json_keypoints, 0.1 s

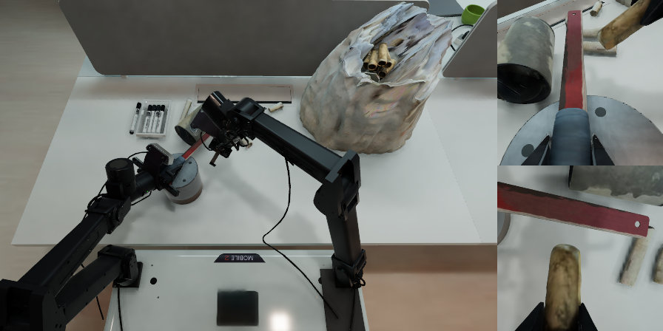R 336 46 163, 35 24 -91, 86 -47 21, 22. L 281 184 132, 72 -55 -42, -62 -79 -4, 26. Camera -158 -18 879, 51 -1 -86, 0 -100 1
{"right": {"points": [293.7, 16.9, 271.7, 317.5, 55.8, 158.7, 353.7, 36.0, 167.4]}, "left": {"points": [193.8, 249.6, 182.2, 266.5, 165.8, 131.2, 294.8, 201.8, 133.0]}}

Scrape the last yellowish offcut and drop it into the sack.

{"right": {"points": [298.1, 6.9, 259.1, 323.6, 47.0, 148.5, 340.1, 35.8, 150.0]}, "left": {"points": [190.2, 248.4, 175.9, 266.7, 172.4, 122.5, 279.5, 187.8, 122.6]}}
